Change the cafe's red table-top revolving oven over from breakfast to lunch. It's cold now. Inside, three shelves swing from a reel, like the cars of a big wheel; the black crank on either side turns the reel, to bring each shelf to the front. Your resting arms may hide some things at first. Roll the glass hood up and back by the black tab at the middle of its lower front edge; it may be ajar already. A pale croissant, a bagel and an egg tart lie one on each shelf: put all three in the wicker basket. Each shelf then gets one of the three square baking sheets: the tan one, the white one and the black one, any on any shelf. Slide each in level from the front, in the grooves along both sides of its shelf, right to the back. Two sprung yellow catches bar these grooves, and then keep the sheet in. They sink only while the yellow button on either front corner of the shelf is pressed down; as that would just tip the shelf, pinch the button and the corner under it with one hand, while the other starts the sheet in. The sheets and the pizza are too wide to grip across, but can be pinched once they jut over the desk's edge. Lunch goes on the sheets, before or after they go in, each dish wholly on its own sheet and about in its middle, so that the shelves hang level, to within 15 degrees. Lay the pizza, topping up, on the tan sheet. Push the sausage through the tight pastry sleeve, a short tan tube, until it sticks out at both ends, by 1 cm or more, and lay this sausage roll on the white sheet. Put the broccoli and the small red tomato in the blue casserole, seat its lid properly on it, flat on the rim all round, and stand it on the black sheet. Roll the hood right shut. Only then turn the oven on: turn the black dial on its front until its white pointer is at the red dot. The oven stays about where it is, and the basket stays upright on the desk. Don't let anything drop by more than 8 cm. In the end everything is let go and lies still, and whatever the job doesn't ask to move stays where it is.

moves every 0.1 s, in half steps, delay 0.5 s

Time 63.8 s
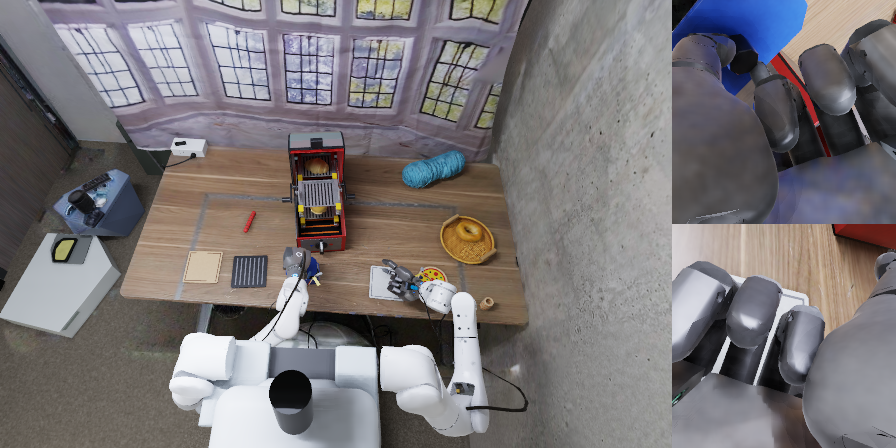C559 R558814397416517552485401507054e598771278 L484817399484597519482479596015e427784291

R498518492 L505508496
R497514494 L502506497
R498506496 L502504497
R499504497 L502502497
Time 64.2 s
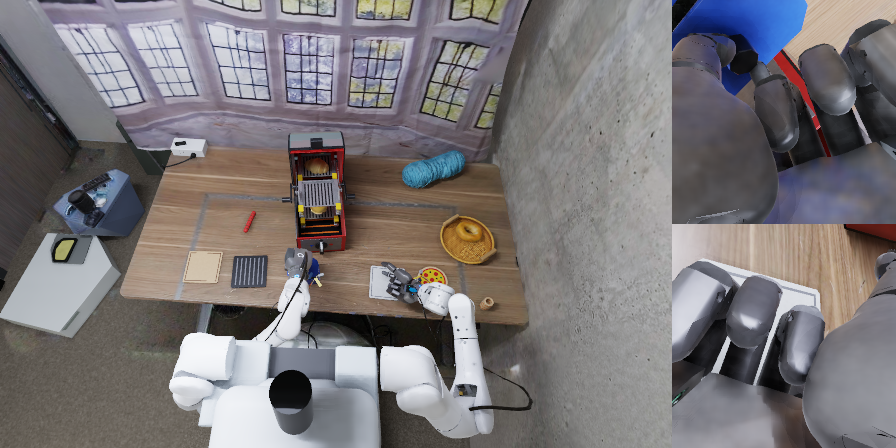C559 R557818396417517553485401508054e600769277 L486818398484597519483478596015e428784291

R499504497 L502502497
R499504497
hold
hold
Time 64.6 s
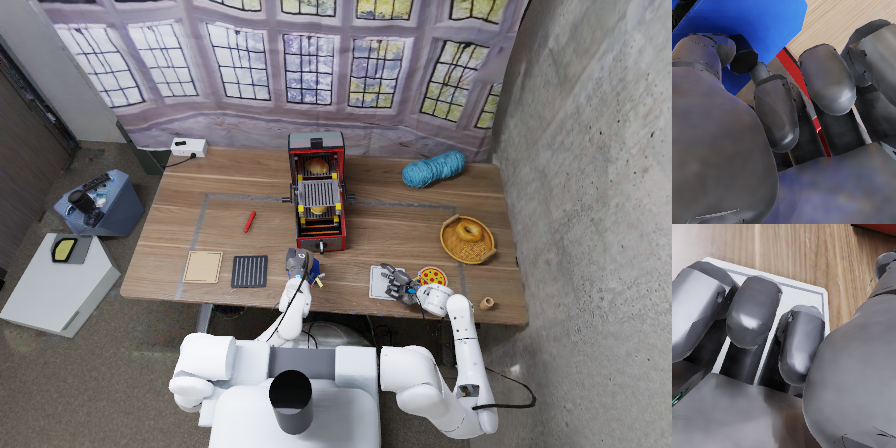C559 R557820396417517553485401509054e601768277 L486818398484597519482479596015e430785290

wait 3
L500508500
L500512500
L498512499
L498512499
L497514501
L497514501
L498510499
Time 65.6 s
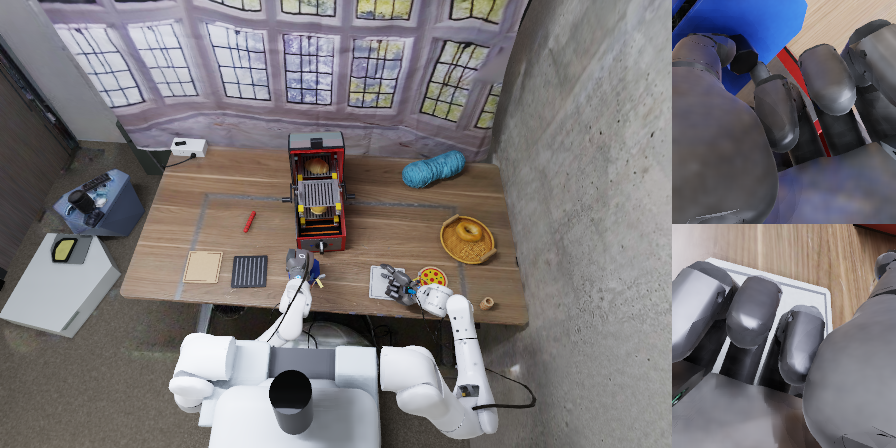C559 R557820395417517553486401509054e601768277 L486820398484597519483479596015e430785289

L500500500500500500490
hold
hold
hold
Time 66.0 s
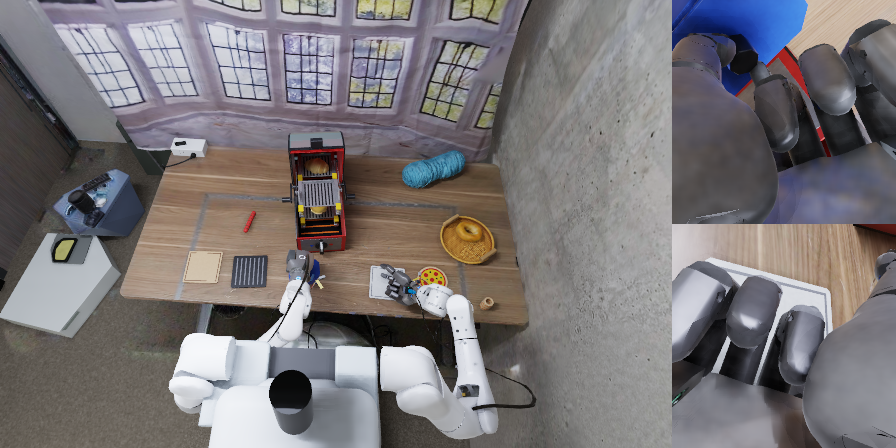C559 R557820395417517553486401509054e601768277 L486821399485597520483478596015e430785289

L500502500500500500519
L500502500500500500519
L500502500500500500512
hold
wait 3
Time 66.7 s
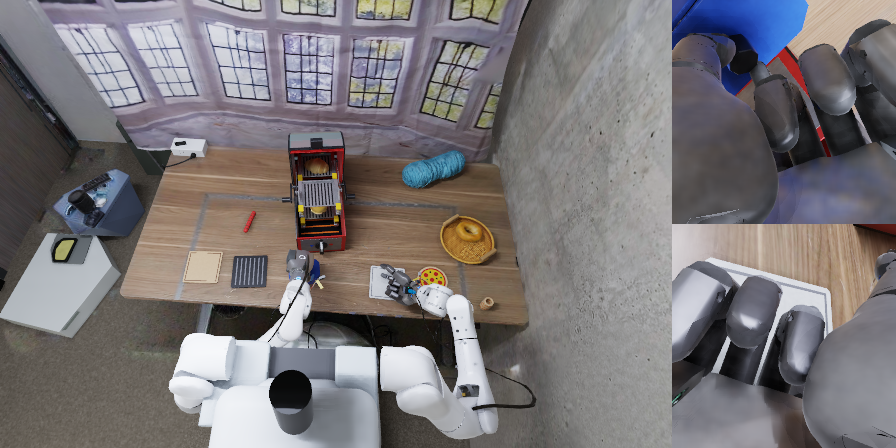C559 R557820395417517553486401509054e601768277 L487821398485597519483478596026e430785289

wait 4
L500500496
L501500491
L503500488
L504500486
L503500490
L501502494
L500502496
L500502496
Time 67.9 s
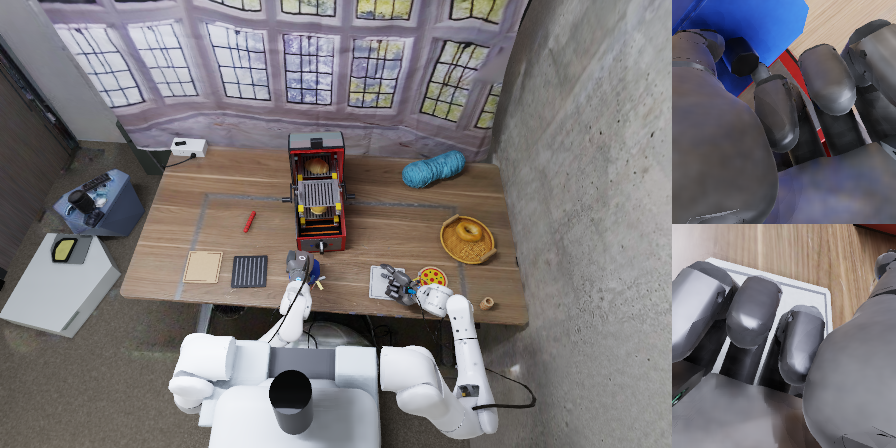C559 R557820395417517553486401509054e601768277 L486821398484597520483477596027e430784288

L502502497
L502502497
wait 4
R500506500
R500512500
R500512500
R498512499
R498512499
R500512500
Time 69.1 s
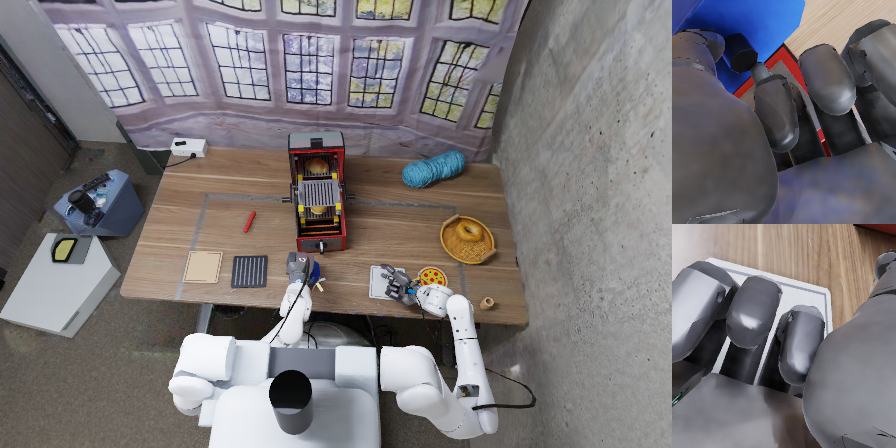C559 R557821395417517552486401509054e601768277 L486821397484597520483477596027e429784288

R500512500
R500500500
R500500500
hold
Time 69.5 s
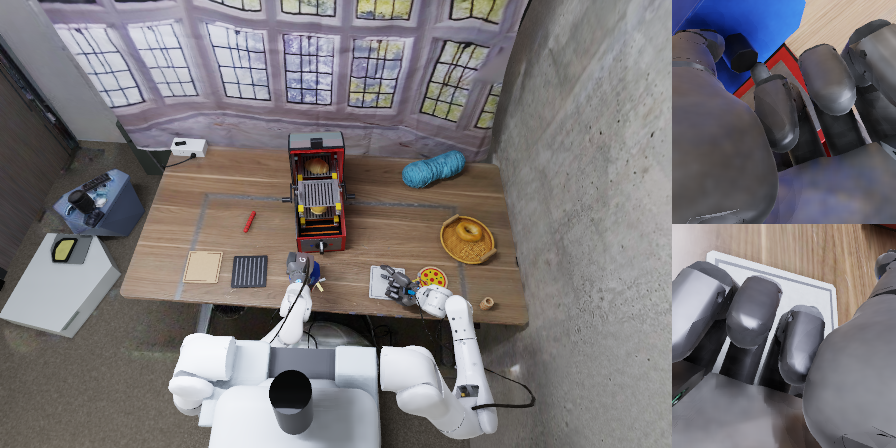C559 R557823395417517552485402509054e601768277 L487821397484597520483477596027e430784287

hold
R500508500
R500514500
R501514491
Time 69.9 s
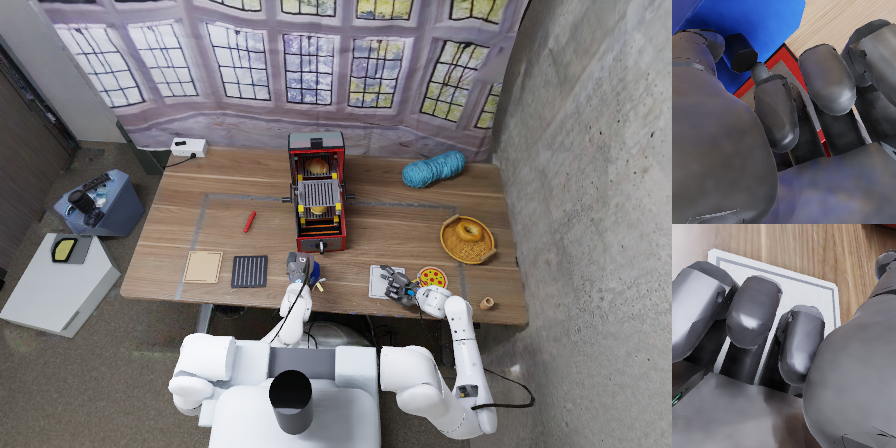C559 R557823396417517553486401509054e600768277 L487821397485597520483477596027e430784287

R501512478
R501512459
R500512447
R500514440
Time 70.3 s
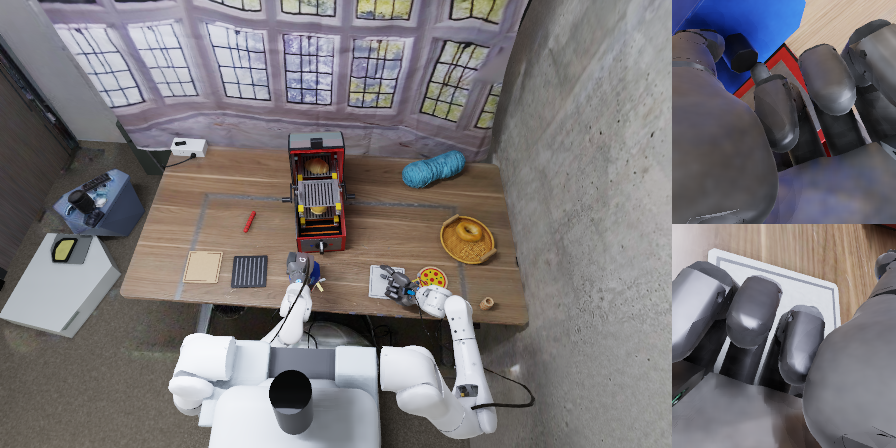C559 R557823396416516552486401508054e600768276 L487821397485597520483477596027e430784287

R502514437
R501514434
R501514434
R503514455
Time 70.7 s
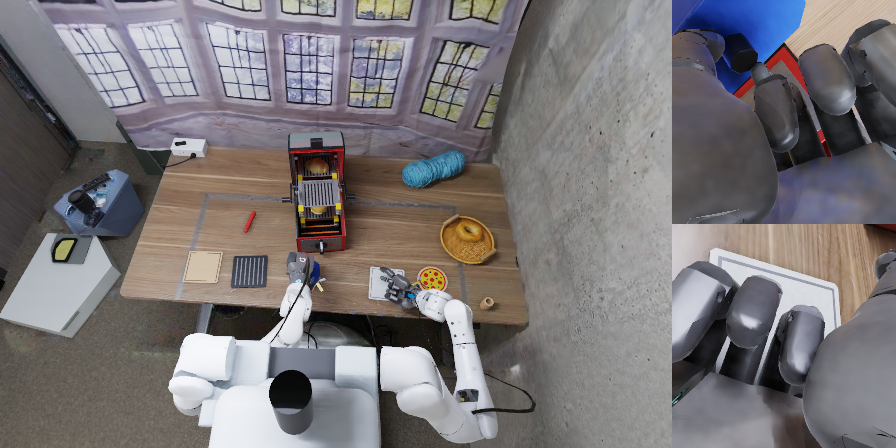C559 R557823391417516553486401508054e600767272 L487821397485597520483477596027e430784287

R502514460
R502514457
R502514457
R503514463
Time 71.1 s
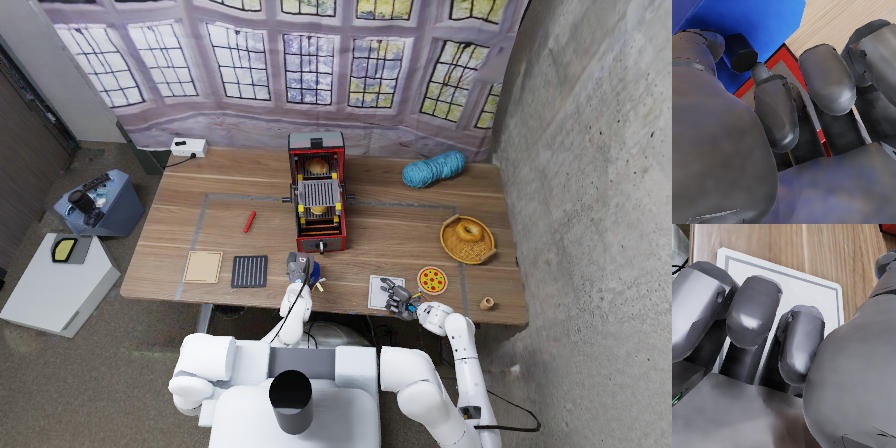C559 R556823381417515553486401507054e599764262 L487821397485597520483477596027e430784287

R503514467
R504512470
R503512471
R501514478
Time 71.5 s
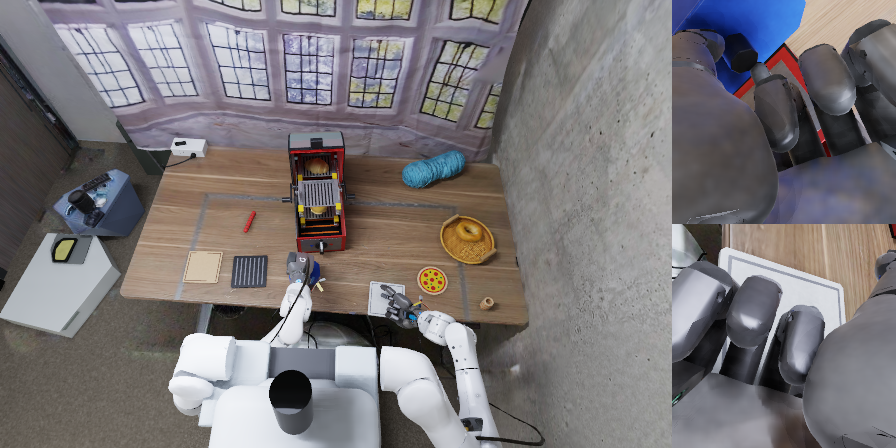C559 R556823375417515553486401507054e598762256 L487821397485597520483477596027e430784287

R501512478
R501512475
R501512475
R502512480
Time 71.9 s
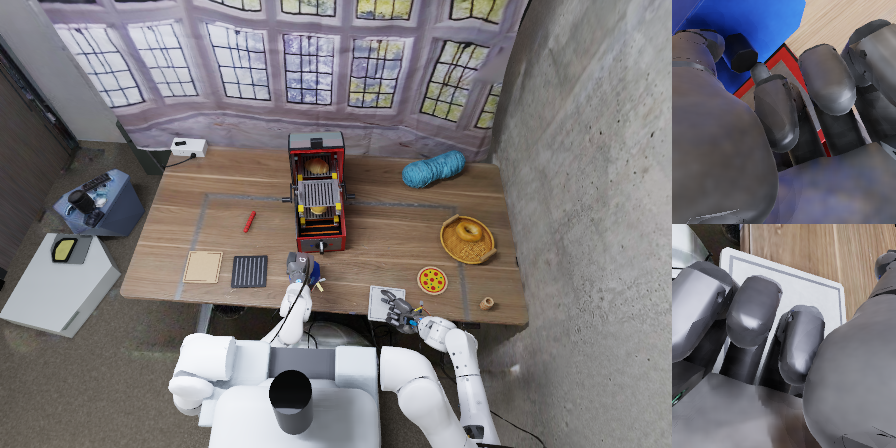C559 R557823372417516553486401507054e597760253 L487821396485597520483477596027e430784287

R503512488
R502512489
R502512489
R502512489
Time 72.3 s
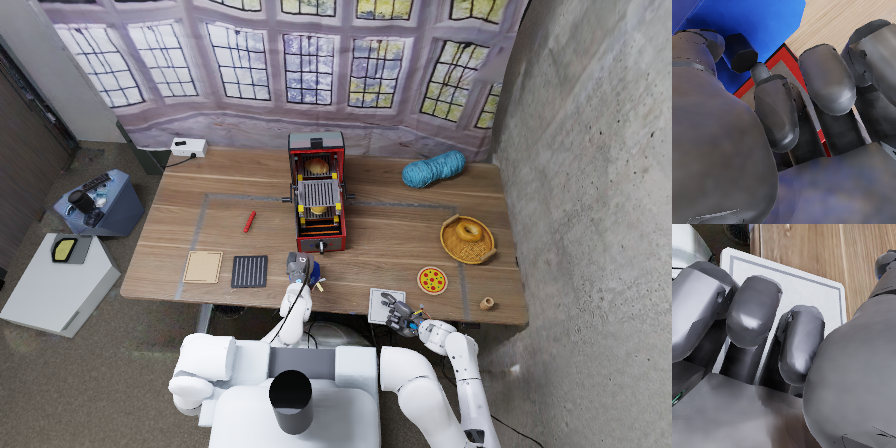C559 R557823369417516553486401507054e597759251 L487821396485597520483477596027e430784287

R502512489
R502512489
R502512489
R501470491
R501428491
R500436500
R502474504
hold
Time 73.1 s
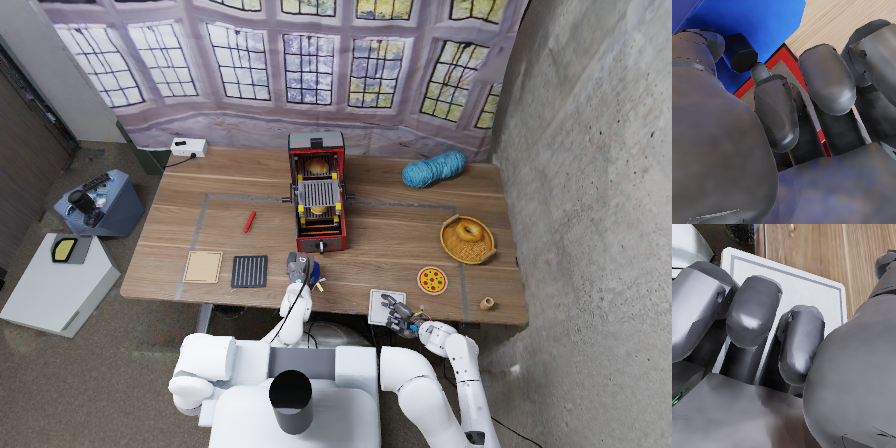C559 R557823369417516553486401507054e597758250 L487821396485597520483477596027e430784287

hold
hold
L501486503500500500515
L499470506500500500515
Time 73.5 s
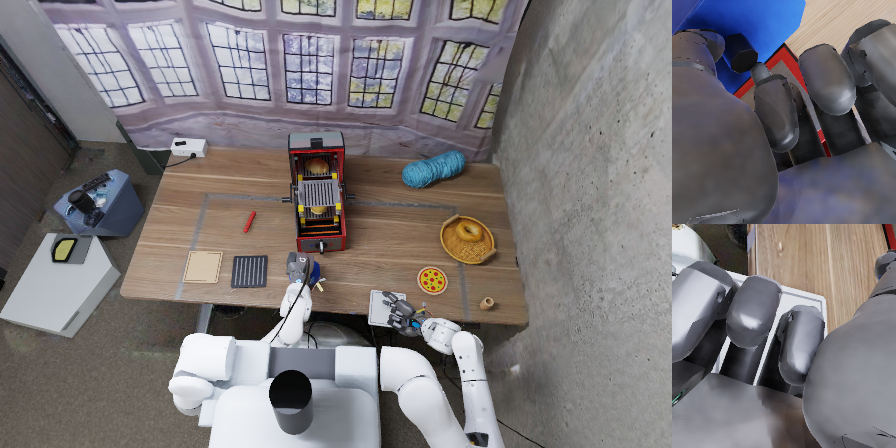C559 R557815368417517553486401509054e598757249 L487821396485597520483477596027e430784287

L495440513504498493507
L490418517507496483500
L487418518509496484500
L478430518509494477500
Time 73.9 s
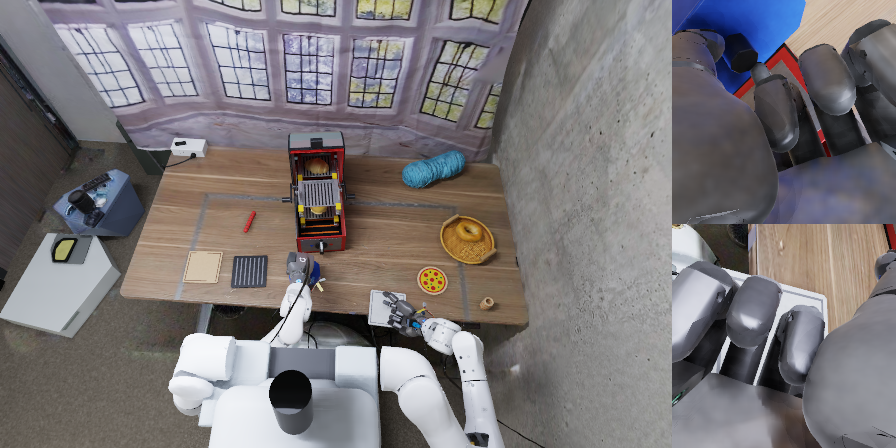C559 R557815367417517553486401509054e598757249 L487822396484597518483479596035e429784288

L475438516508494466500
L464438518512490463500
L462440517511490465500e471488467
L463446516507492465500
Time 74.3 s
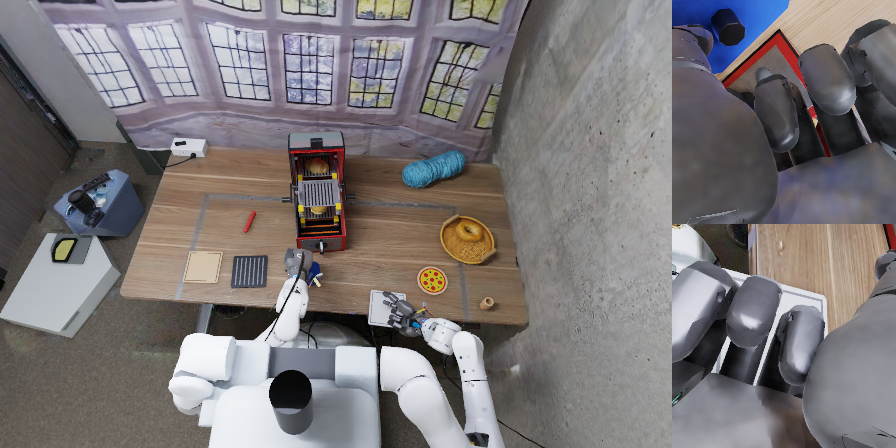C559 R557814367417517553486401509054e598757249 L486810396492598519480480596041e427784288

L460444516507490465500
R504504481501500503500 L457442519507490465500
R507508465 L459446518505494464500
R509514452498500503500 L456448521504494465500
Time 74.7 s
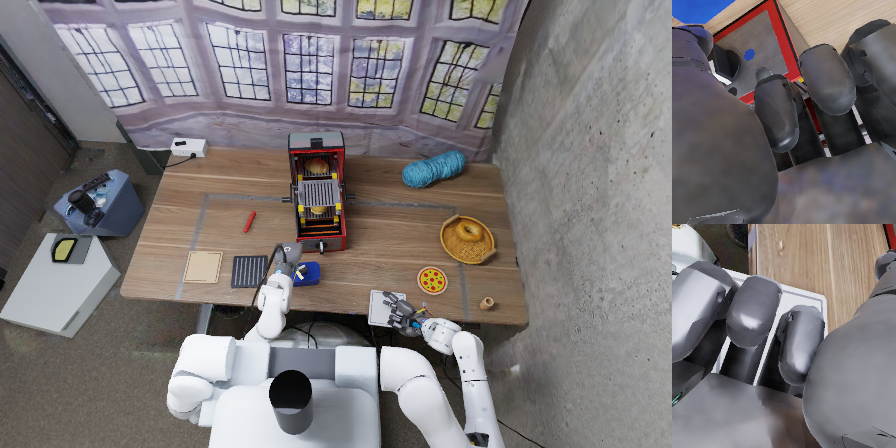C559 R557814367417517553486401509054e598757249 L484801398517596522472483595041e422782284

R508512454e494468462 L451450520503492467500
R510514455498498503500e495468465 L451454520501492466500
R509514452 L451458520499494465500
R511516453498500503500 L450464522499494465500
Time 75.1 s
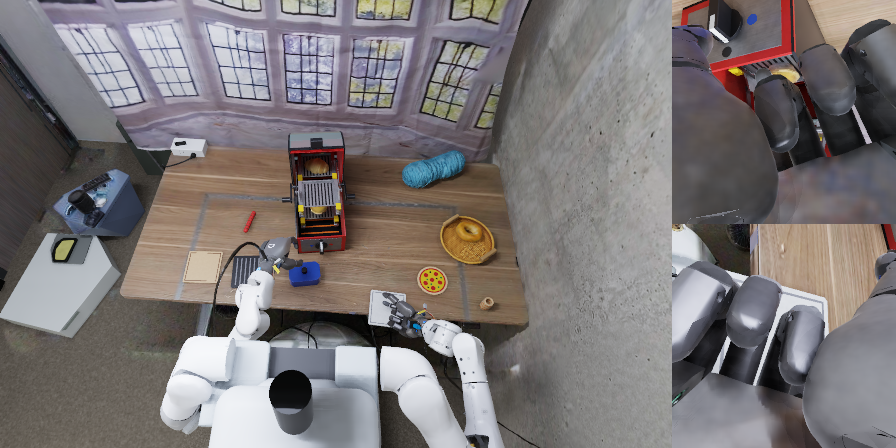C559 R557815364416516552487401508054e597755246 L481792399544587522466493594041e419780277

R509516452497500505500 L448470523498492467500
R507526467498500503496 L448478523497494468500
R508540479498502503500 L449484521497496466500
R502544485499500506494 L445492524495496465500
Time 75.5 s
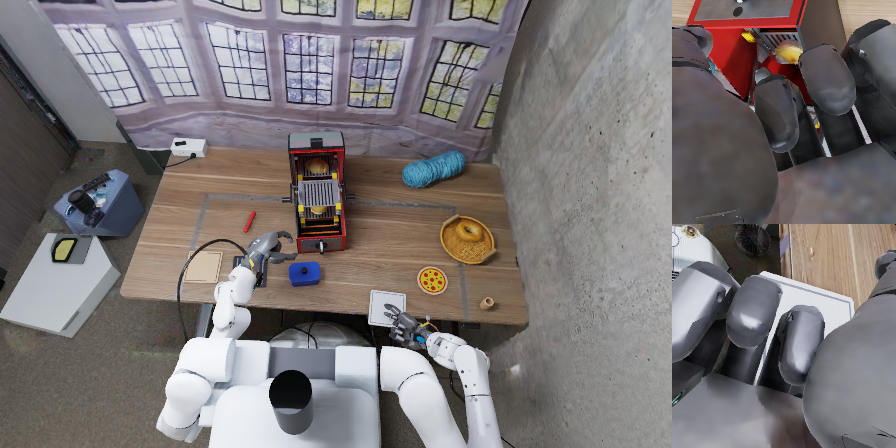C559 R558817355415514551489401509054e595750239 L477785401566572520466505594041e420779272

R500546484499500506495 L443500527494496466500
R501544491498500503493 L446506526494496471505
R498538499498500503495 L452510523495498476505
R498530503 L460508521498498480500e496504519
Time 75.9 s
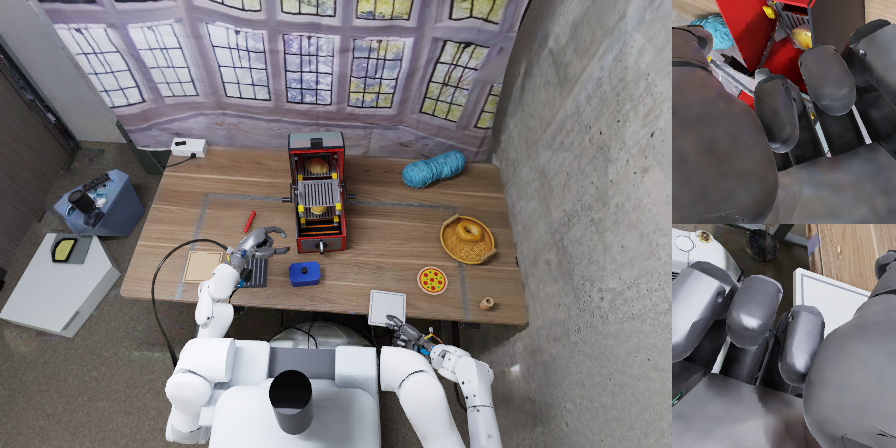C559 R560822349414512550492401509054e594747235 L471780403584552518469518593041e425780271

R498518503 L472502516499496490500
R498514503499500502494 L476502514500498493500
R500514504501500503494 L480500511499500490500
R501516503 L476504514499498490500
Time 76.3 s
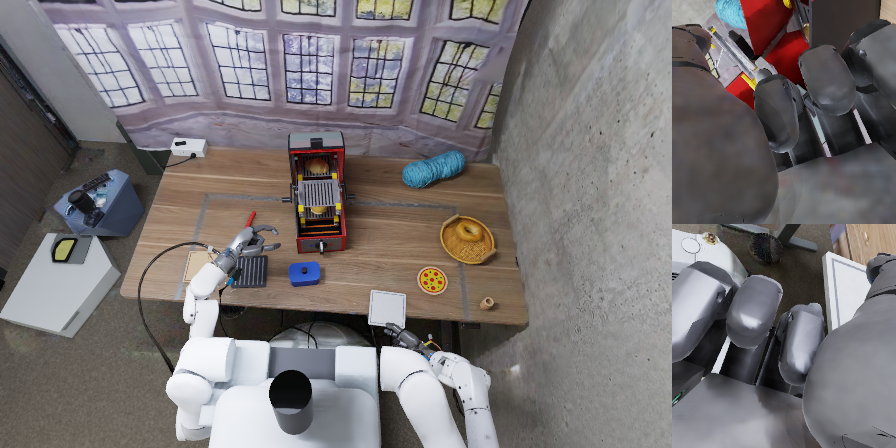C559 R559830346414510550495401511043e594748236 L463782405594532515475530592045e428781273

R499516502 L479500513499498490500
R499516502 L479500513499498490500
R500516504499498502500 L479500513499498490500
R501510503 L484500512
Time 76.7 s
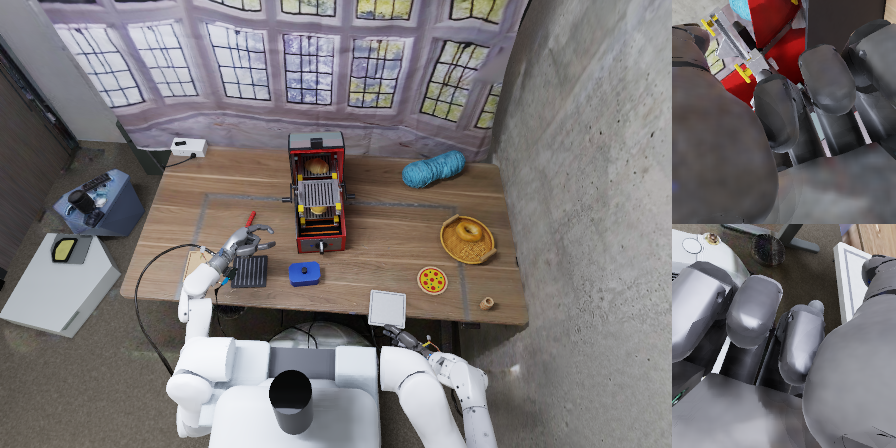C559 R559833347414509550496401511036e594749238 L460783407596523514479535591045e428782275

R501504503 L489498507
L493494505
L493494505
L494494506
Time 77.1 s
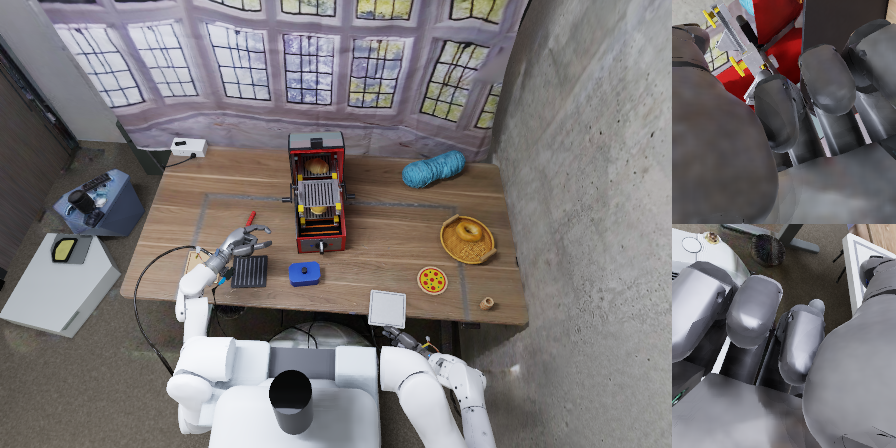C559 R559836347413508549497401511036e594750238 L457785408598515513482538591045e428782277

L494494506
L495494504
L496496502
hold
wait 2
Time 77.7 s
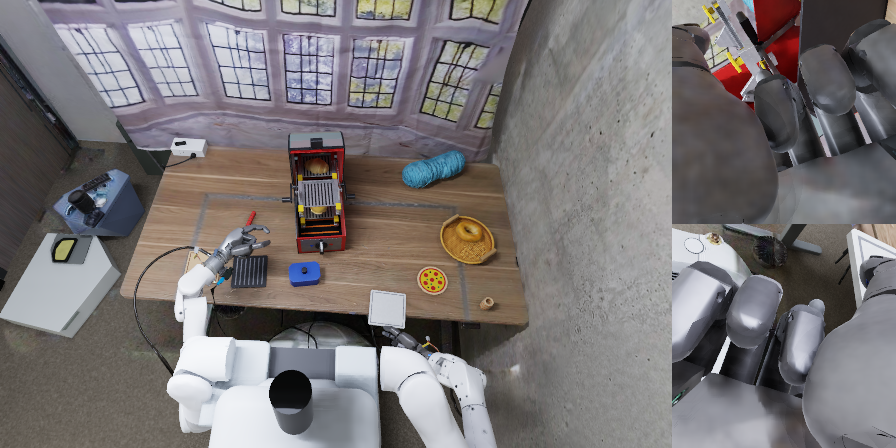C559 R559837347413508549497401511036e594751239 L456785409598515513482538591045e428783278

hold
R500500512
R501500522
R502498524
R502498513
R501500510
R503502511
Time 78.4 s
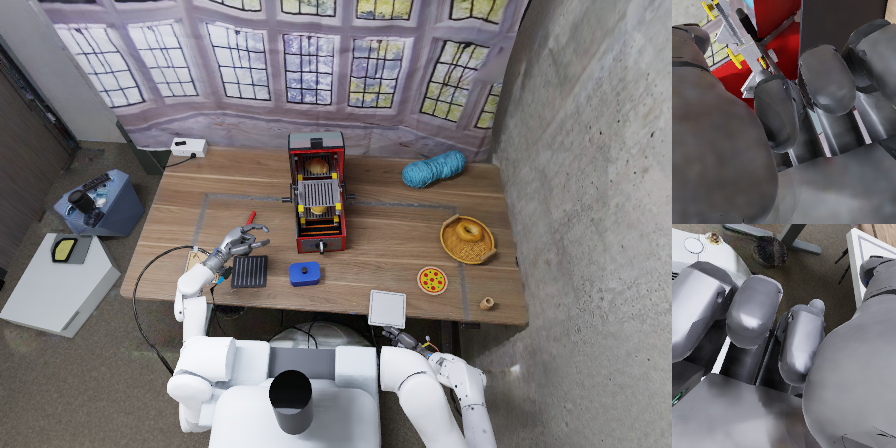C559 R559837348413508549497401511036e595751240 L456784409598515514481538591045e428783278

R503500515
R501500514
R499500513
R500500507500502500465
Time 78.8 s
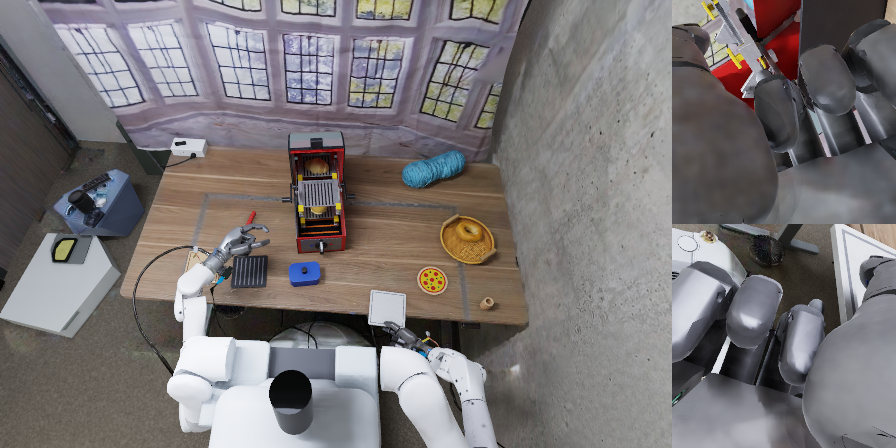C559 R560837351413508549497401511036e595753243 L456784409598515514481538591045e428783278

R501500503500502500465
hold
hold
hold
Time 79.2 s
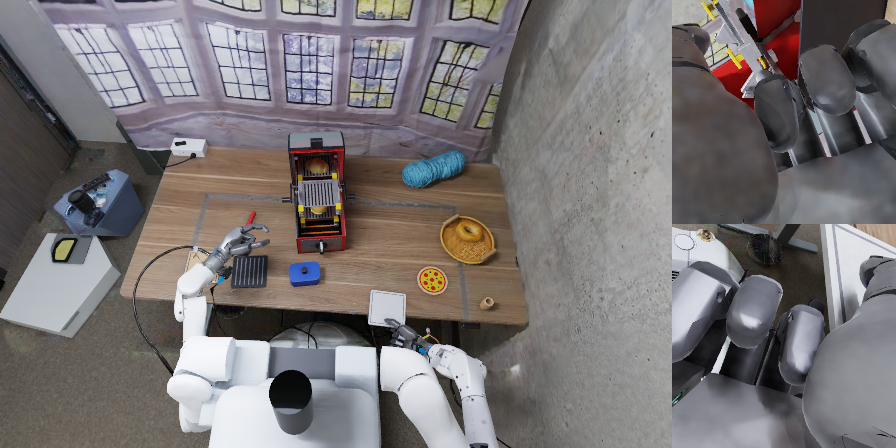C559 R560837354413508549497401511036e596755244 L456784409598515514481538591045e428783278

hold
hold
hold
hold
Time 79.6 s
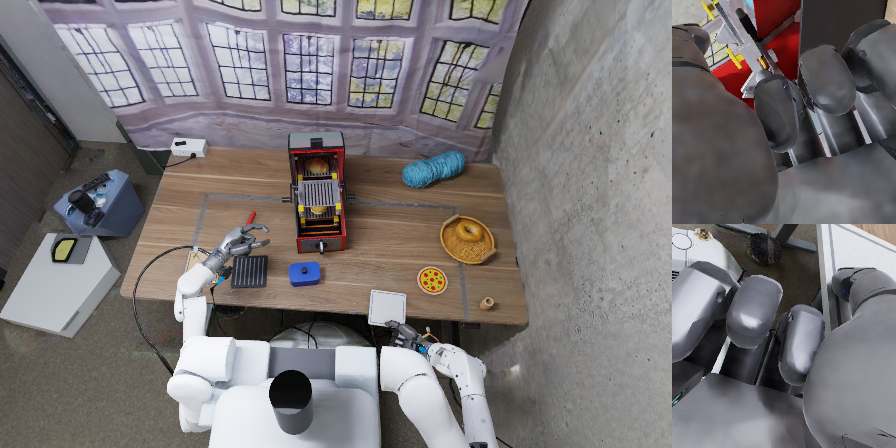C559 R560837354414508550497401511003e596755244 L456784409598515514481538591045e428783280

hold
R498480499 L505500512484502491500
R498458499 L508500523470504485500
R499436506502496501500 L509492524471506486500
R501426510504494500500 L510490522476504489500
R503422511505492499500 L509494521478504490500
R503452506 L509494512488504493500
R491460520503494499500 L506496513485502494500
R475454532502492501500 L508500514477500491500
R468438544506490501500e538492538 L510496519477500491500
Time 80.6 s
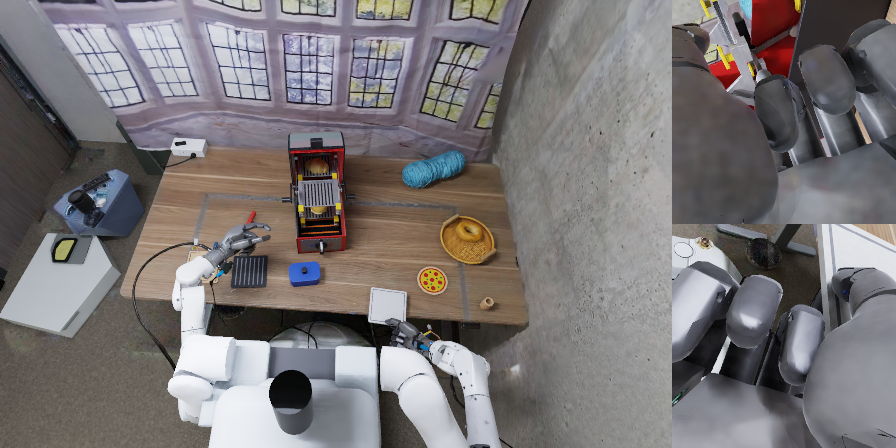C559 R560826355413507548497401511003e597753243 L457785413599507510488558581045e425783286

R464452551505492499500e542494547 L510494522477502491500
R456468553503492499500 L509496521475500490500
R446474554503492502500 L509496521474500492500
R467482537503494502500 L508496514486500496500
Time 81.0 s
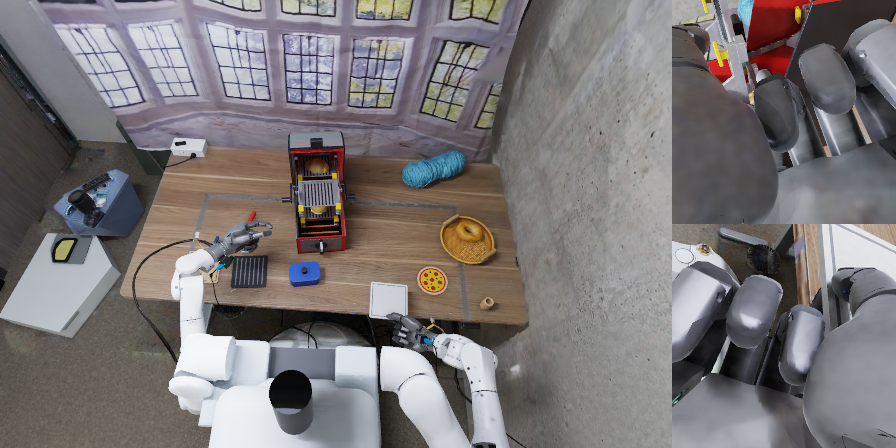C559 R558817357411507544497401510003e600752246 L458785416600503508492569572045e424783294

R467484537503494502500 L507494516486500496500
R460484546503494499500 L507500516478498494500
R446478557504492500500 L509496521476498493500
R466484536503494502500 L507494516486498496500
